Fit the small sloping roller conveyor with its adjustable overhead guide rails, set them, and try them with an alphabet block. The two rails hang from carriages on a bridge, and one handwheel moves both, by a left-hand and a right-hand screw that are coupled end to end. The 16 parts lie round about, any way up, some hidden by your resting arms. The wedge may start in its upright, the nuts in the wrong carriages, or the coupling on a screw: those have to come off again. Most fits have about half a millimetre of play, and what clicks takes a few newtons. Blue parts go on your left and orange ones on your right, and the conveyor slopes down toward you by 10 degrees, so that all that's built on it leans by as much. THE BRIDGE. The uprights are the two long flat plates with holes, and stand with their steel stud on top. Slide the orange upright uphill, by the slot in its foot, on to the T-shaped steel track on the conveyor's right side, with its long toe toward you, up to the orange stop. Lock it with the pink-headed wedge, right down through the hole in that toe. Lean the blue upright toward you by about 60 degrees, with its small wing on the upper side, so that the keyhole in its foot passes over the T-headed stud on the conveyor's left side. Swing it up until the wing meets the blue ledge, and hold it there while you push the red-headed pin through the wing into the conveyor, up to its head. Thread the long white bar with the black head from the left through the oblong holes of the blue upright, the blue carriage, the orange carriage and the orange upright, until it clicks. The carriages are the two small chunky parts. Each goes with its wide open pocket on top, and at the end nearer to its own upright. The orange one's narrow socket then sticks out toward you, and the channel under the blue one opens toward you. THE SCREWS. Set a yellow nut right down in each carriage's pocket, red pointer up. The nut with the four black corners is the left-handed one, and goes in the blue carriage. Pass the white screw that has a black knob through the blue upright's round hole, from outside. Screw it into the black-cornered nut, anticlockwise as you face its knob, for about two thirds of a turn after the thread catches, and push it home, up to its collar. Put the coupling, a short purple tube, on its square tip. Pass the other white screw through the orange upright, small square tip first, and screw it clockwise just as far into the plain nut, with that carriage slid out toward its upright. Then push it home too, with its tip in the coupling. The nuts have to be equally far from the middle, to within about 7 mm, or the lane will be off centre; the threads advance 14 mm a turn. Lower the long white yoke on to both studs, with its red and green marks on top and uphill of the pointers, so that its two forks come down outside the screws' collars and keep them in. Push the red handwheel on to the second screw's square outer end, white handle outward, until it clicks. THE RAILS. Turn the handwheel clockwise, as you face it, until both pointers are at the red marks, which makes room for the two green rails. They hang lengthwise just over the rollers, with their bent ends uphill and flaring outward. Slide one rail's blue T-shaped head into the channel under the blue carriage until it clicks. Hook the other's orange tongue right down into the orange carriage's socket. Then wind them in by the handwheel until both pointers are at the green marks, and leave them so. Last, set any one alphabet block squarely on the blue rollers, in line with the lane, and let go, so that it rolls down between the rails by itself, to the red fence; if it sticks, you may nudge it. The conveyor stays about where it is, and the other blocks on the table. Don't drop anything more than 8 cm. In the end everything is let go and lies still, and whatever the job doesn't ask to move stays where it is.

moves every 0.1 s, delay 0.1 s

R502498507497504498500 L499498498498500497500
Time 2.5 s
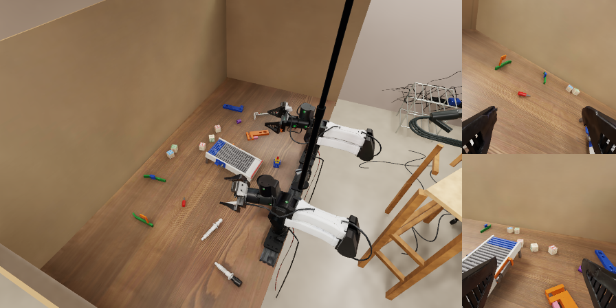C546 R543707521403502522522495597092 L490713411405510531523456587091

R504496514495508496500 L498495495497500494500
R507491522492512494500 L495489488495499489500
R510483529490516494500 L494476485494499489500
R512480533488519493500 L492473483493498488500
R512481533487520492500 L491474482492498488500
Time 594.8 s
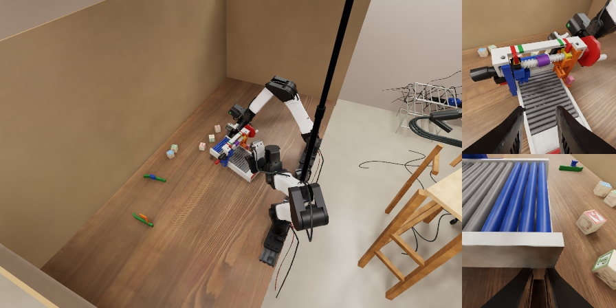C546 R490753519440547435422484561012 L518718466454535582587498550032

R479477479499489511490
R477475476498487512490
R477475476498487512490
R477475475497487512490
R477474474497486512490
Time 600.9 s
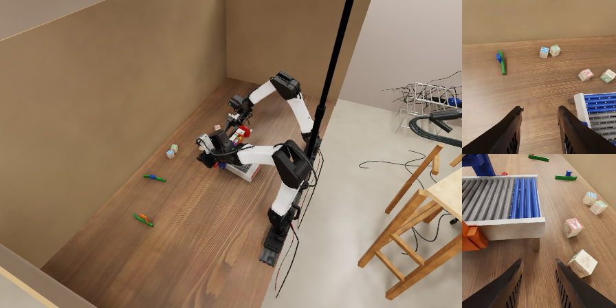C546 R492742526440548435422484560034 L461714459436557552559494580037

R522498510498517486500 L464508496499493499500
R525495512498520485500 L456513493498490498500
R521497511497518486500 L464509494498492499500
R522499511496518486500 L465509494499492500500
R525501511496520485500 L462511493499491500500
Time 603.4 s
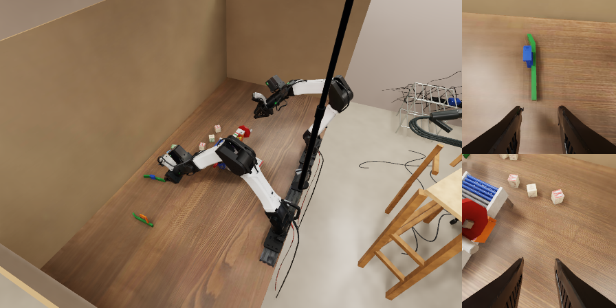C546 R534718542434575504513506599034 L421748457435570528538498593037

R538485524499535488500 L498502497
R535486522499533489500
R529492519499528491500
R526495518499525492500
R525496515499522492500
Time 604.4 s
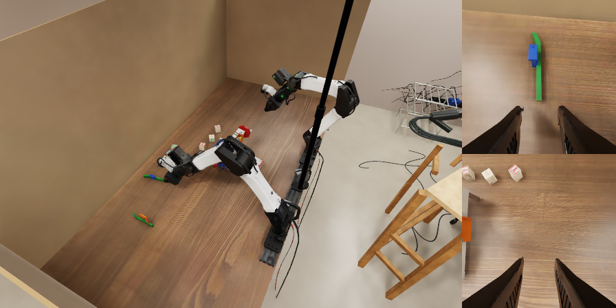C546 R547712547451585522547504588034 L420749457434570527537498593037

R520496508500515495500
R518495508500514495500
R515497508501512496500
R513498509501511497500
R513499508501510497500
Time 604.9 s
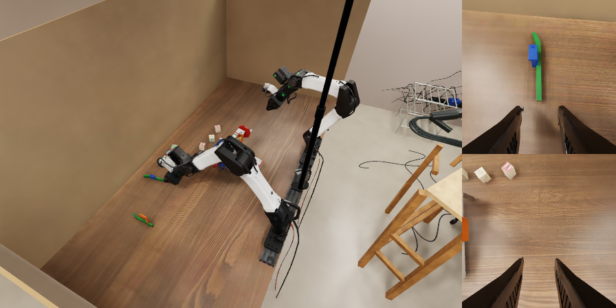C546 R549711547454586524551504586034 L420749457434570527537498593037

R512499507501510497500
R511500506501509497500
R511500506501509497500
R510500506501508497500
R507500505500506498500
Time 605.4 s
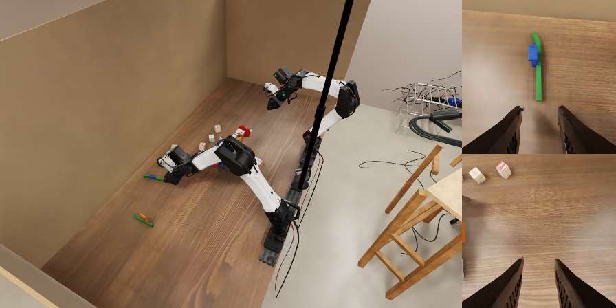C546 R551711548457586526555502583034 L420749457434570527537498593037

R504499503500504499500
hold
hold
hold
hold
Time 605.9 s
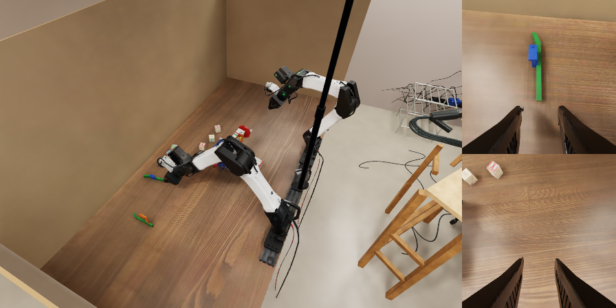C546 R553711549459587528559502581034 L420749457434570527537498593037

hold
L494505502
L490510503499500500500
L490511503
L492516501
L493517500
L493515499
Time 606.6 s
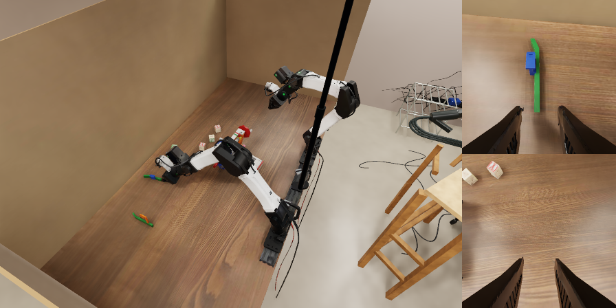C546 R553711549459587528559502581034 L416751459433569527536498593037

L495513498
L495512499
L495512500
L495514500
L496514499
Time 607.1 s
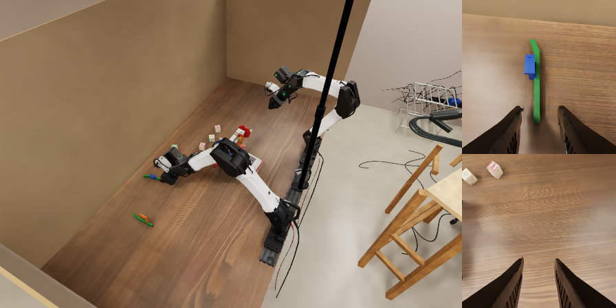C546 R553711549459587528559502581034 L414753459433569527536498593037

L497511498
L498508498
L499507498499500499481
L500508498499500498481
L500509497499500498491
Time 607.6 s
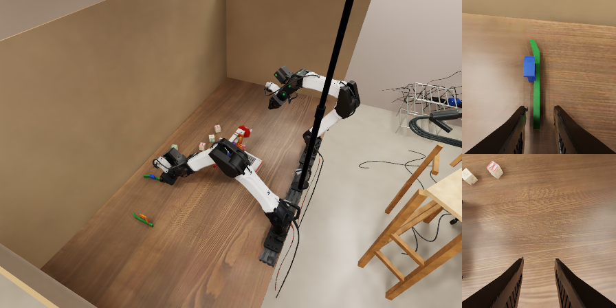C546 R553711549459587528559502581034 L413753460433569527536498593019

L500509497
L502508497
L502506499
L501502500499501499494
L501501500499501500494
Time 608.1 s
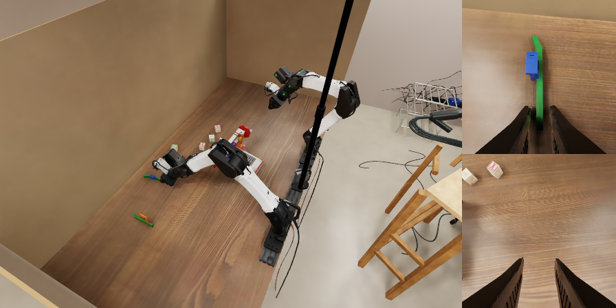C546 R553711549459587528559502581034 L413755459434570526536498593016

hold
hold
hold
hold
L500500501501500500486
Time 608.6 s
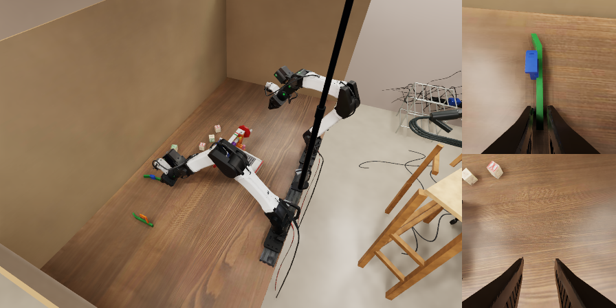C546 R553711549459587528559502581034 L413755459434571526536499593010

L500500501501500500486
L500500501501500500494
L500500500500500500494
L501501500500500500494
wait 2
L501501500
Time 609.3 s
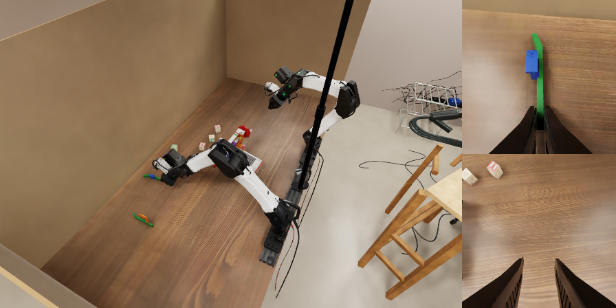C546 R553711549459587528559502581034 L413755459434570526536499593007

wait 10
L502482501500502500494
L502463503501503501494
L510448523502509503494
L517437543504516506494
L510440540506514509494
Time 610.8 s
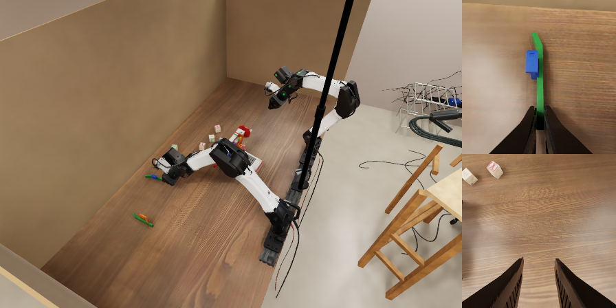C546 R553711549459587528559502581034 L418752462439574529542499591007

L513429550508516512494
L506438535507511510494
L510431540507513511494
L517423546508515512494
L514430539508513512494
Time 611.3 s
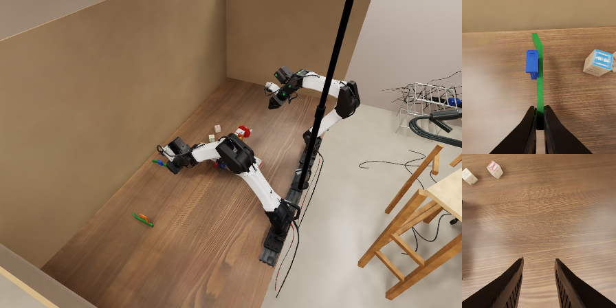C546 R553711549459587528559501581034 L424741476441569541556498583007

L518422544509515513494
L510435530508510511494
L517429534509513512494
L526421541509515512494
L522428534508513511494
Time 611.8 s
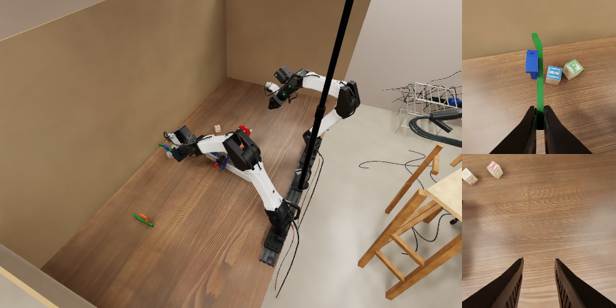C546 R553711549459587528559501581034 L431728488444563553568498574007

L527422537510515512494
L531420535510516513494
L524431527509512511494
L531426530509514511494
L536423531510515512494
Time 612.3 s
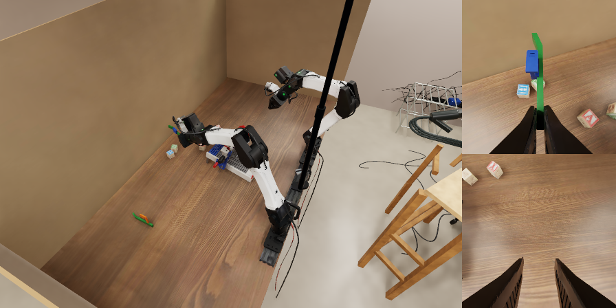C546 R553711549459587528559501581034 L440715499449556565578500562007

L529431524509512511494
L535425525510514512494
L539421525511515512494
L532430519509512511494
L539425520510514511494
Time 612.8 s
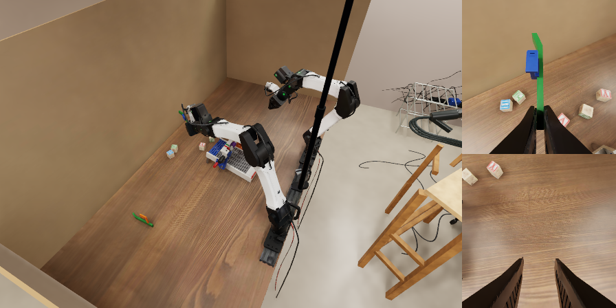C546 R553711549459587528559501581034 L451702508455549575586502550007

L544422519511515512494
L536432514510512510494
L543426514511514511494
L548423513511515512494
L539433509510512510494
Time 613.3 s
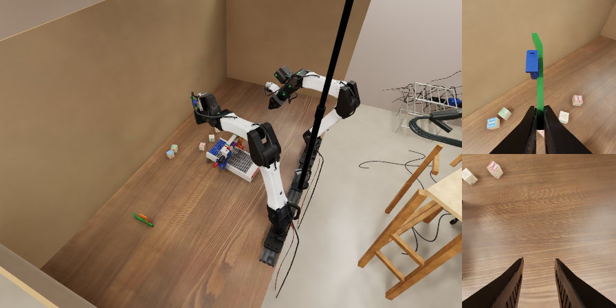C546 R553711549459587528559501581034 L465687515465541584593506536007

L546427509511514511494
L550425506512515512494
L541435504510512510494
L548429502511514511494
L552427500512515511494
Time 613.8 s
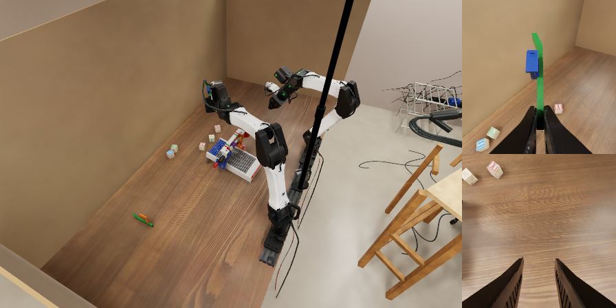C546 R553711549459587528559501581034 L479674520475533591597511523007

L544436498511512510494
L550431496512514511494
L554428493513515511494
L545437493511512509494
L545440490511512509494
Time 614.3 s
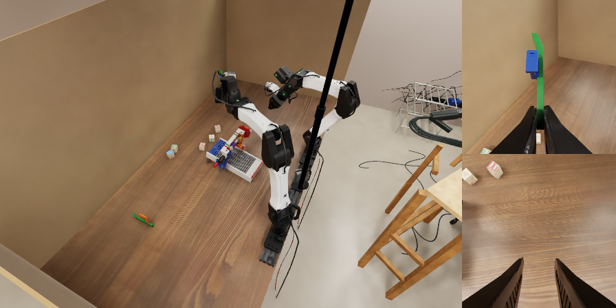C546 R553711549459587528559501581034 L494661521487524596598518509007

L544444488510511508494
L547447487509511507494
L545467487504510503494
L540485486500508500494
L535502487496507497494
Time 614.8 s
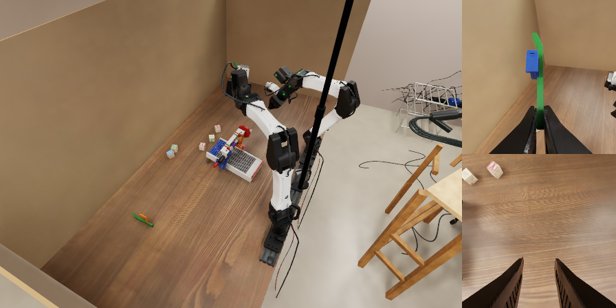C546 R553711549459587528559501581034 L506655520496524597598519499007

L529506488496506497494
L530512488495506496494
L533514486494506495494
L538515484492507494494
L532506485495506495494
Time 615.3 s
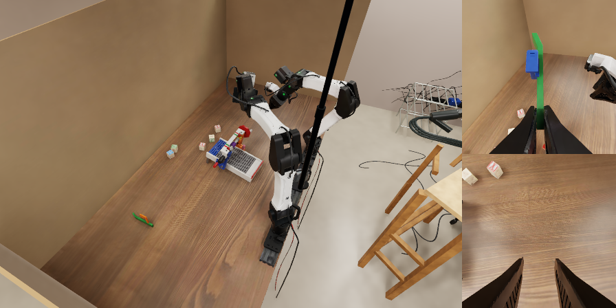C546 R553711549459587528559501581034 L516669518504538592599512491007

L531505484496505495494
L532508481495505495494
L537513479492506494494
L530506482495505496494
L529506482495505496494
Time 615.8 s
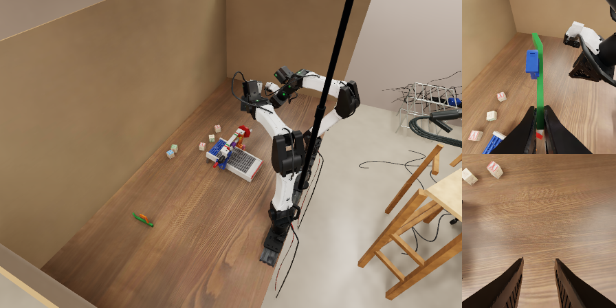C546 R553711549459587528559501581034 L526680514512551585599503484007

L530509478494505495494
L534513475492506495494
L528505481495505496494
L528504480495505496494
L529507476494505496494
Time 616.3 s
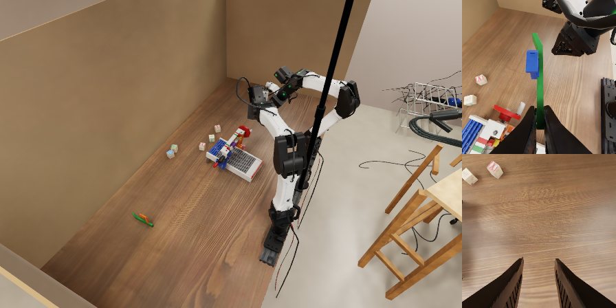C546 R553711549459587528559501581034 L535691506520563575598494479006

L533513472492506495494
L525505479496504496494
L524505479495505496494
L526508475493505495494
L530512472492506495494
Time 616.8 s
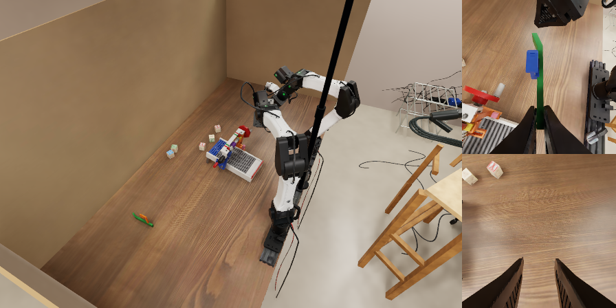C546 R553711549459587528559501581034 L544701498527573563596486476006

L525506478495505496494
L522503480497505496494
L519500481497504496494
L519500480497504496494
L517498483498504497494
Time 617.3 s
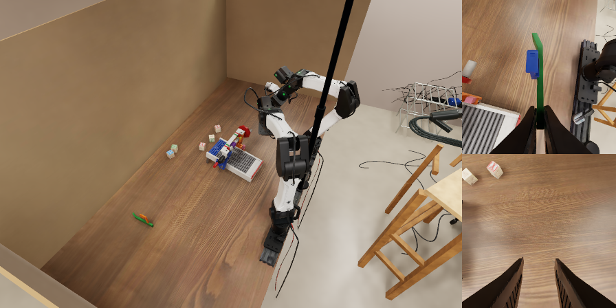C546 R553711549459587528559501581034 L549707492531578554595481474006

L516497485499504497494
L514495487500503497494
L513495488500503497494
L513494488500503498494
L513494488500503498494
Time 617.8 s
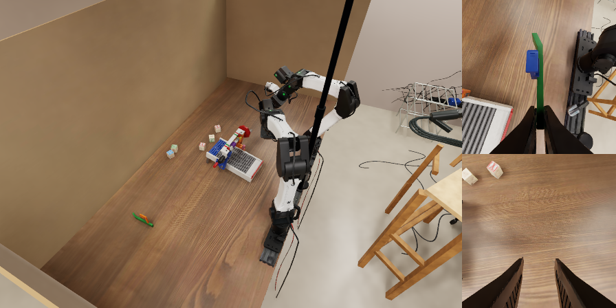C546 R553711549459587528559501581034 L552710488534580549594477473006

L513494488500503497494
L510493490501502498494
L509491492502502498494
L509490494503502498494
L509489494503502498494
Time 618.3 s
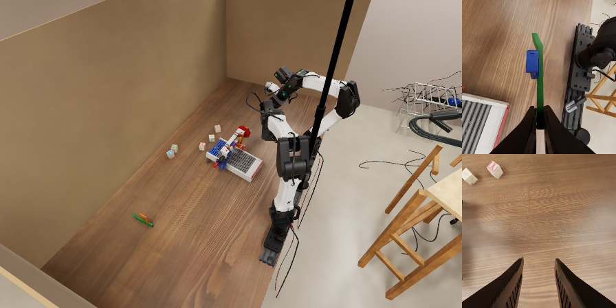C546 R553711549459587528559501581034 L553711487535581547593476472006

L509490494503502498494
L508489494503502498494
L506490495503501498494
L504495497
L502499498
L501501500
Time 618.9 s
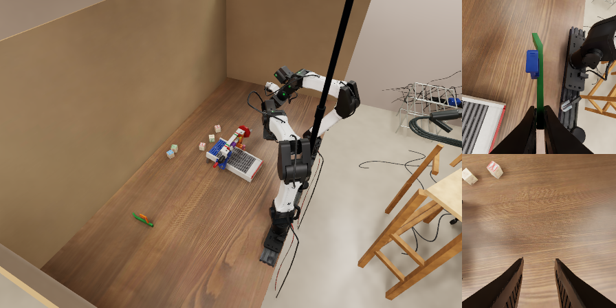C546 R553711549459587528559501581034 L555708485537579549592476471006

hold
hold
L504511490494500500494
L508521479489500500494
L510527473486499501494
L497524481487492505494
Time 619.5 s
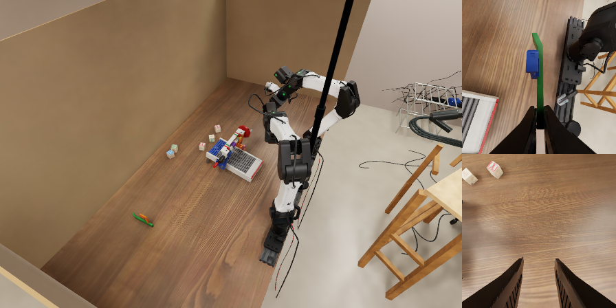C546 R553711549459587528559501581034 L559715479539584539592470473006

L483520489489484509494
L472521494489478512494
L468523493488476513494
L467524493488474514494
L466525492488474515494
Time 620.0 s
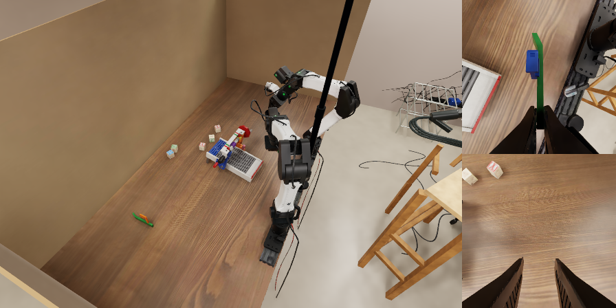C546 R553711549459587528559501581034 L552721475521591535598478499006

L466525491489473516494
L465525490489473516494
L463523489490472517494
L462520489492472518494
L463517488493473519494
